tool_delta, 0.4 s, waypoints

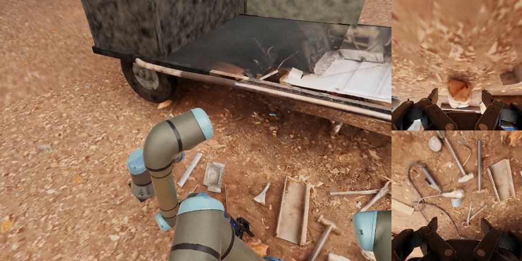R 578 679 286, 40 87 29, -60 1 80, 88. L 230 1079 427, 69 67 -29, 39 -1 92, 87. Camera 1103, 0 69 72, 100 0 0

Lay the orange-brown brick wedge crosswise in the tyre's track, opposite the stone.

L500500503500500500440
